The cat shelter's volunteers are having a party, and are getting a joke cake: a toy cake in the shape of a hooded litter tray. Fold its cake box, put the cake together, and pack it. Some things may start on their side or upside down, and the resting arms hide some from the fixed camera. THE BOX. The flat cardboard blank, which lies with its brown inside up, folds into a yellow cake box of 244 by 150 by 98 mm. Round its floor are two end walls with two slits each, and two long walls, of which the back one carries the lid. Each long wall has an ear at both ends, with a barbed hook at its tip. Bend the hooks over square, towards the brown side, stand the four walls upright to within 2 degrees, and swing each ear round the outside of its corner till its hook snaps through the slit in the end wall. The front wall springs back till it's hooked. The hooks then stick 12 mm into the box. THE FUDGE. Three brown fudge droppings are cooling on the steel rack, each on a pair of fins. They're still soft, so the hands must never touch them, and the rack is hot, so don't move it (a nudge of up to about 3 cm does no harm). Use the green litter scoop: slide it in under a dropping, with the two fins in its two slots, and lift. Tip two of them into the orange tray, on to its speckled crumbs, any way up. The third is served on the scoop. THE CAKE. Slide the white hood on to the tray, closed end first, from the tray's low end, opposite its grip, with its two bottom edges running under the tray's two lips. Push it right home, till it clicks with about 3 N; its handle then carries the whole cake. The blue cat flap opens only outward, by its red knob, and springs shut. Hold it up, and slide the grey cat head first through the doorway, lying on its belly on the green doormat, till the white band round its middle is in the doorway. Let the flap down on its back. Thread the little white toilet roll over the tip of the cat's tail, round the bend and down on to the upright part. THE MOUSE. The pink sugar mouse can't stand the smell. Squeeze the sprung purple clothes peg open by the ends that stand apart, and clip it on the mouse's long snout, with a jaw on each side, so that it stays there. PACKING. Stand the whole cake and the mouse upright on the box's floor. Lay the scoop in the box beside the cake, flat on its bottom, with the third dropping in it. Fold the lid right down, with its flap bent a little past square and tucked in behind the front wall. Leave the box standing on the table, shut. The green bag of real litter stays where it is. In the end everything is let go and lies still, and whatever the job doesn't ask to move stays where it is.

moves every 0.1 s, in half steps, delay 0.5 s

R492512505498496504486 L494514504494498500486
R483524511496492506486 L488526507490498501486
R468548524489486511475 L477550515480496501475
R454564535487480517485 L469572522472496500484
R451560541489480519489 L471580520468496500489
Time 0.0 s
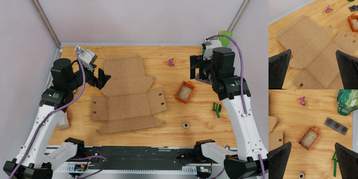C559 R573660374499553585599489508088 L463658369561527575577500437087

R447558543490478523485 L473586516466498498485
R445550545492480526486 L475584512466500498486
R443552548492478528489 L471584514466500496489
R441558550490478529485 L469588516464498494485
R441560548490478529486 L471590514464498492485
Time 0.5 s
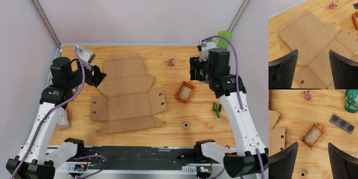C559 R569671376491561579599494516061 L458665373557534575581495441059

R441558546490480529490 L473588512464498492489
R441556546490480531489 L473584512467500490490
R439556548490480531489 L473582512467498488490
R439556546488480531492 L471580512467498488493
R441558546488480533500 L473578510469498486500
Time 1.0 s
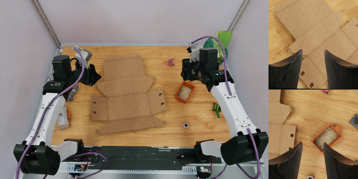C559 R559684382474568569596508527034 L451680377554549569584481448032

R441556544488480533500 L475576512469498484500
R441550544490480533500 L475572512471498482500
R441546546490482533500 L475568514473496482500
R443536548492482534500 L477560517475496480500
R445522551494484534500 L481546519479496481500
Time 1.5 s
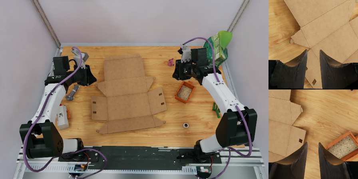C559 R550699389458571557590525535023 L443696381552560560585467459022

R453504545498486528500 L489526519487498483500
R457496537502490526500 L495514520493498486500
R462492532503490522500 L501506518497500488500
R464492530503492520500 L503504520497500488500
R466494528503492516500 L501504522499500488500
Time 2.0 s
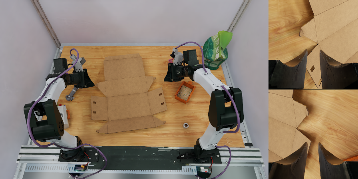C559 R541716394443571542582543538023 L437713384554568550584453473022

R470492524503492516500 L501500522499498488500
R473488522503494514500 L501496520501498490500
R475484520503494514500 L503492520503500490500
R475484520505494512500 L505492520505500490500
R473486518505494512500 L507494520505500492500
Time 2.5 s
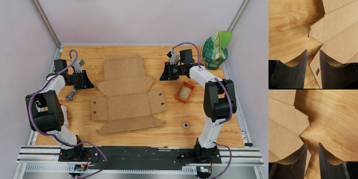C559 R537720398437568538577550539023 L436718385556569546583448478022

R471486516505494510500 L509494521505500492500
R473484514505494510500 L509492517505502492500
R475480512505494510500 L509492515503502492500
R479478513505496510500 L507490512503502492500
R481478513505496508500 L507488510503502492500
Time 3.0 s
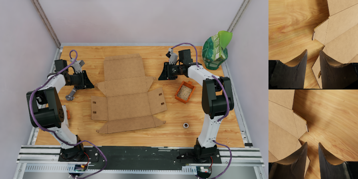C559 R536722400435567536575553538023 L435721386556569546582446480022

R481478513505496508500 L507486512504502494500
R481478511505494508500 L507486512504502494500
R481478511505494508500 L507486512504502494500
R481480511505494508500 L505486512504502494500
R483480511505494508500 L505486512504502494500
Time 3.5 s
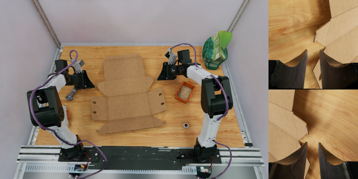C559 R535723401434566536575554539023 L435722387556569546582446481022

R483482511503494508500 L505486510504502494500
R481480509505494508500 L507490509504502494500
R483480509505494508500 L508490507502502494500
R484480507503494508500 L508490507502502494500
R484482507503494508500 L506492506502502494500
R484482507503494508500 L506492506502502494500
R484482507503496508500 L506492506502502494500
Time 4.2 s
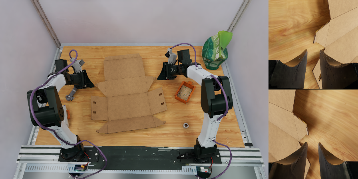C559 R534723401434566536575554539023 L435721388556569546582446481022

R484480507503494508500 L508492507502504494500
R484480507503494508500 L508492507502502494500
R484482507503494508500 L506492504
R484482507503494508500 L504492504
R484482507503496508500 L504492502
R484482507503496508500 L504494502
R484482507503494508500 L504494502
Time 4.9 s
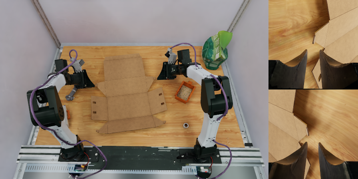C559 R534723401434566536575554539023 L435721388557568546581445481022

R484482507503494508500 L504494502
R484482507503494508500 L504494502
R484482507503494508500 L504494502
R484482507503494508500 L504494502
R486484507504496506500 L504494502
R490488503504496504500 L504494502
R492494501 L502496502
R496496502 L502496502
R498496502 L502496502
R498498502 L502496502
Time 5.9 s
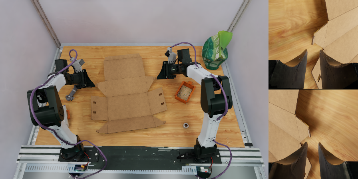C559 R533721402432564536573555540023 L436721388558567546580444480022

R498498502 L500496502
R498498502 L500496502
R498498502 L502496502
L502496502
L502496502
L500496502
L500496502
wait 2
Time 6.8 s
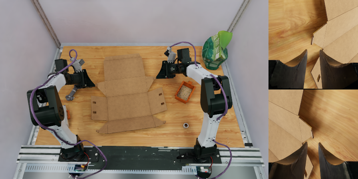C559 R533721402431563536572556541023 L436721388558567547580444480022

R496502498 L502500506
R492502499498502500500 L503502508
R486506501 L507508512
R482512503 L511516517
R482516507 L513520517
R483522511 L519522517
R491520511 L517518515
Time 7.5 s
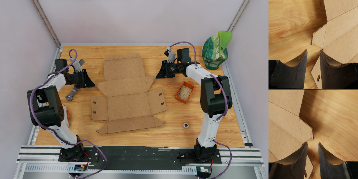C559 R532720402431563536572555542023 L436720389558566547580444480022

R495514514 L513514513
R501508514500506498500 L507512509
R503504512500506498500 L504508504
R505504512500506496500 L502508502
R505502512500504496500 L502510500
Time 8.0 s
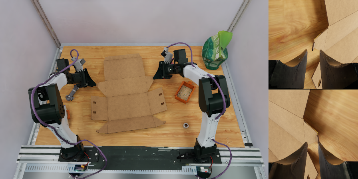C559 R527723402429562534570557542023 L438723391559566547579443480022

R505502512500504496495 L502510500498500504495
R505502510500504496495 L502510500498500504495
R506504506500504496490 L502510500498500504490
R506506504500504496490 L502510500498500504491
R506506504500504496491 L502510500498500504492
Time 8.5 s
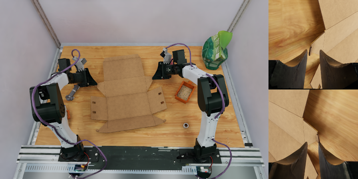C559 R527723402429562534570558542023 L439723392559565548579442480022

R506506504500504496494 L502508500498500504494
R506506504500504496495 L498506500498500504495
R508506505498504496495 L496502500500500504495
R506506504498504496500 L496500500
R506506504
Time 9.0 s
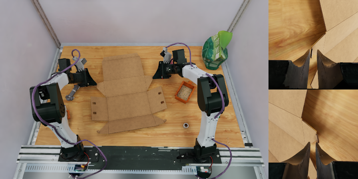C559 R527723403429561534570557542011 L439723392559565547579442480011

R506504504
R506504504 L496500500500498502505
R504504502500506494500 L496500500500496506500
R504504502501508490500 L498500498499494510500
R504502502501514480500 L498498498497488520500
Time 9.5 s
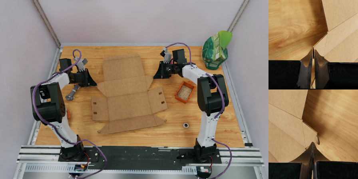C559 R527723403429562535570557542000 L439724392559566547580443480002

R504498500502518472500 L500494496496484526500
R504494498504522466500 L500488494496480534500
R508486497504526462500 L499484492498476538500
R514476501507528458500 L493484490495474540500
R518472503509530456500 L491486487495472540500
R522470505509532456500 L487488487493470540500
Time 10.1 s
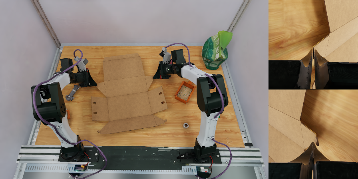C559 R526725404434566537575553540000 L440725393553570547583447483002

R524470504509534456500 L485486489495470540500
R526470504509534456500 L483482491495470542500
R526468504509534456500 L483478491497470542500
R528470504511534455500 L483478491497470544500
R530476502509534454500 L481480491497468544500
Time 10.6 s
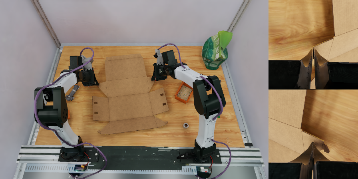C559 R523726402454577544588534533000 L442725393531581549594467494002

R532486500507534452500 L477484490497466544500
R534498498505534452500 L474488492495466544500
R536508498503536450500 L472498494495464544500
R540512495501536450500 L472504494493464546500
R540508495501536448500 L471504490493464546500
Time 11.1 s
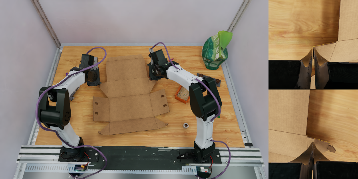C559 R522723403476582552596514523000 L444724392509587549599488504002

R542502495503536448500 L471500490495464546500
R542498495503534448500 L471496490495466546500
R545498491503532450500 L469494488497466546500
R547498489503528454500 L467494488497470540500
R549496487503524460500 L465494484498474534500
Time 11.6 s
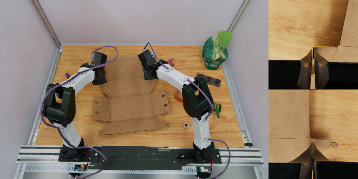C559 R520723403504582558599489509000 L446723393480587546597513518002

R547492487502520468500 L465492484498480526500
R543490491502514476500 L467490486499486520500
R539488492501512480500 L471490488499490518500
R534490494501508482500 L473492490499492516500
R532490496501508484514 L474492492499494514514
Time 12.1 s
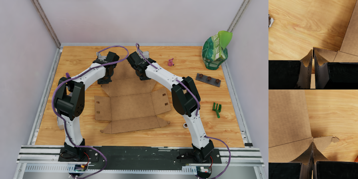C559 R520724404525578558596472497000 L446723393460582540591530529002

R530492496501508484514 L476494492499494514512
R530492496501506486513 L476494492499494514510
R528492496503506486500 L477494490499494512500
R528492496501506486500 L477496490499494512500
R530492496501506486500 L477496488499496512500
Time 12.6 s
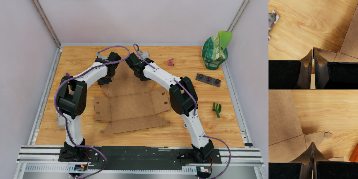C559 R522723403532576556594466493001 L445723393454581538588534533003

R528492496501506486500 L477496488499496512500
R528492496503506486500 L477496488499496512500
R528492496501506486500 L477496488499496512500
R530492496501506486500 L477496488499496512500
R528492496501506486500 L479498489497496512500
R528492496501506486500 L483500489497496508500
R530492496501506486500 L487502489498496506500
R530492496501506486500 L491504489
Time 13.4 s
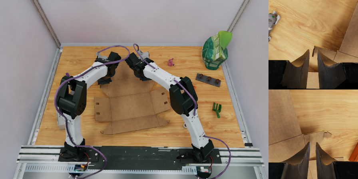C559 R522723403532576556594466492013 L445723393454580538587535534014

R528492496503506486500 L493504490
R528492496501506486500 L493504490
R530492496501506486500 L493504490
R530492496501506486500 L495504490
R528492496501506486500 L495504490
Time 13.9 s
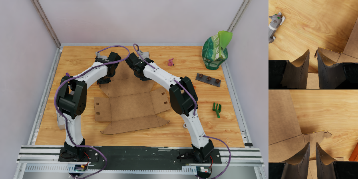C559 R522723403532576556594466492013 L443722393450578538586538535014

R528492496503506486500 L495504490
R530492496501506486500 L495504490
R530492496501506486500 L495504490
R528492496503506486500 L495504490
R528492496503506486500 L495504492
R530492496503506486500 L496504494
R530492496501506486500 L498502496
R530492496501506486500
R528492496501506486500
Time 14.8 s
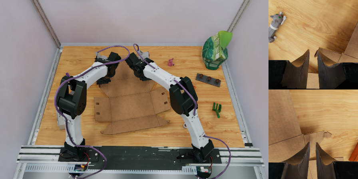C559 R522723403532576556594466492013 L443722392449577538585539536014

R531488486497506488500 L499496486494500496500
R536484476493506491500 L500492476488500493500
R541476453484506501500 L499484452477500482500
R547468431473506510500 L500474432470500474500
R550460409465504520500 L506468414464498462500
R552448401462506526500 L506458406465498454500
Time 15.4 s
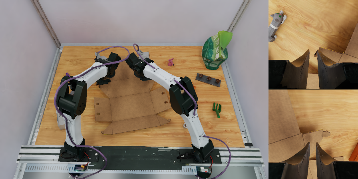C559 R522723403532576556594466492013 L442722392449577537585539536014

R559452398462508532505 L506462400463496448500
R559464394460508531505 L509472392461498445500
R555476389458506533505 L513482389462500443505
R547482389458506535500 L517486389464500440505
R543484389459506537500 L521484391470500436506
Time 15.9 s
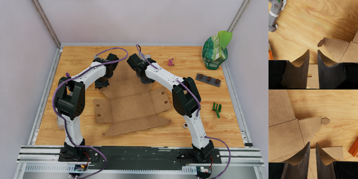C559 R523723395527584547596471497013 L442721383454585525587538530014

R541484388461506540500 L525482395476500434500
R539484388463504542500 L527482400482500433500
R537484392465504544500 L530482404486500431500
R533486396469504546500 L530484408491498429500
R529488400471502548500 L530484410495496428500
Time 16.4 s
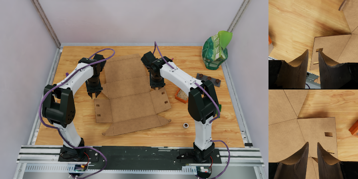C559 R530718379507596527600493498019 L440717365478597505593519530018

R526492402475502550500 L532486412501496428500
R522492405477502551500 L532486416505496428500
R515492431483500539500 L534484444508500442500
R510494439488500535500 L533486456511500447500
R508498444490498533500 L532488464513500451500
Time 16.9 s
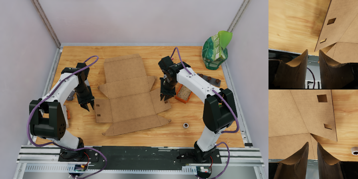C559 R537716360483598508598518491019 L439716346510599494593493536020

R512504439490500531500 L529492460513498451500
R511500451492500526500 L524488473515498461500
R505500460495498522500 L527490484516500465500
R502502468495498518500 L529492488514502469500
R502508468495498516500 L529496488514500469500
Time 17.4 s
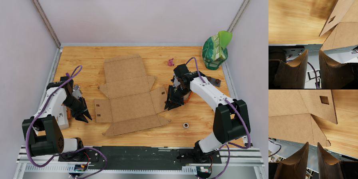C559 R540716347460592498590539484019 L440717332537593494585469543020

R504508468495500514500 L524496494514498471500
R504506470495500514500 L524494498516498473500
R502506476497500512500 L526494506516498477500
R499508480497500510500 L525496510515500479500
R499506482497500508500 L525496514515500481500
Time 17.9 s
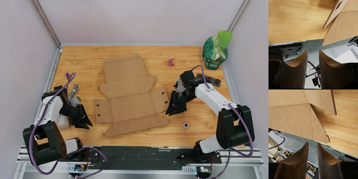C559 R541718341449586495585550481019 L441719325550587498578456544020

R501502482498500506500 L521492515515500483500
R503498484 L519490517515500485500
R503496482 L517486517513500485500
R503496482496500504500 L517486517513500485500
R503496480494500504500 L517486515511500485500
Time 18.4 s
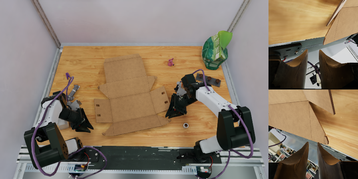C559 R541720339444583495582554480019 L442721322555584499575451545020

R503498480494500504500 L517486515511500485500
R503498480494500504500 L517486515511500485500
R505498480494500502500 L517486515511500485500
R505498480494500502500 L517486515511500485500
R505498480494500502500 L517486513511500485500
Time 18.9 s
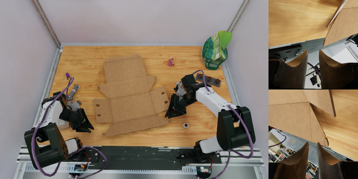C559 R540720339444582496581555480019 L442721322555584500575451545020

R505498480494500502500 L513488511509498489500
R505498480494500502500 L509490509507498490500
R505498480494500502500 L508494507504500494500
R505498484 L506494504504500494500
R503498488 L506496504
R503500492 L504496504
R502500494 L506496504
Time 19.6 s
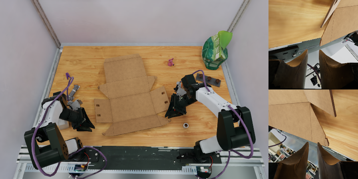C559 R540720339443582496581555480019 L444720323559581502573446543020

R502500494 L506496502
R502500496 L506496502
R502500496 L506496502
R502500496 L506496502
R502500496 L506496502
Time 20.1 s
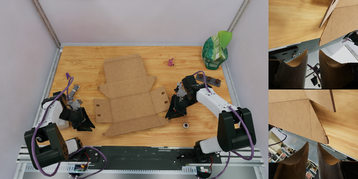C559 R541720337443582495581555479019 L444720323559581503572445542020

R502500496 L504494502
L504496502
L504496502
L504496500
L504496500
L504496500
R504502500500498500500 L508498499
R510502501 L512498497500498498500
R520506501500494502500 L521500491500496498500
R530508500500492502500 L529502488500492496500
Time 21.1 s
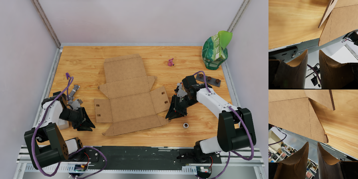C559 R541720337443582494581555479019 L444720324560580503572445542020

R526514498500490502500 L537504484498490496500
R520518497498488500500 L541504483498488496500
R504522496498490500500 L541504487496486496500
R494526496498492500500 L541504489496486496500
R490524497 L536508494496486496500
R488522499 L534512500496486496500
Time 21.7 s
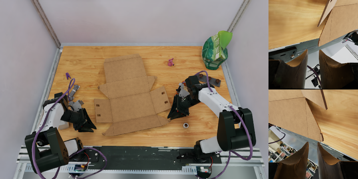C559 R544720337442581494581556481019 L446721322560580505572444541020

R490516505 L528514506496488496500
R490512507 L525516512498490496500
R490510507 L519512513498492496500
R490510505 L515510513500492496500
R490510503498498500495 L511504513500494496500
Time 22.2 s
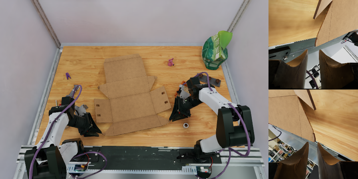C559 R546723336442581491581556482019 L454723317560580506570444544020

R490508503498500500495 L507500510500494498500
R492508503498500500495 L505498508
R492508503498500500493 L506498506
R492508503498500500495 L506498506
R492508503498500500494 L504498506
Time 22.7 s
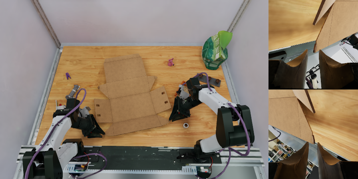C559 R546724336442581492581556483018 L456726317560580507569444547020

R492508503498500500495 L504498504
R492508503498500500495 L504498504
R494504504 L504498504
R496502502 L504498504
L504498504
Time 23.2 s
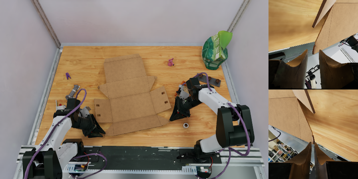C559 R546724336442581492581556484007 L457726318560580507568444548020

R498500502500498498505 L504498504
R498500502502496494500 L504498504
R496498504503492484500 L502498504500500498495
R496496504506488476500 L502500502500500498495
R499494508508484466500 L502498502500502502495
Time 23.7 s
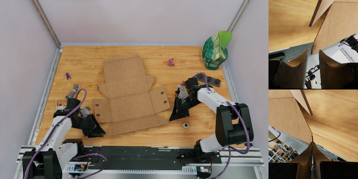C559 R545725336442581491581556484002 L457726318560580507568444548020

R501490512510484463500 L502498504500504506492
R501490510509484460500 L502496504497508514495
R501490508507484460500 L501494508497510522493
R501490508507486460500 L501488516496512528495
R503488508507486458500 L501486520496514534495
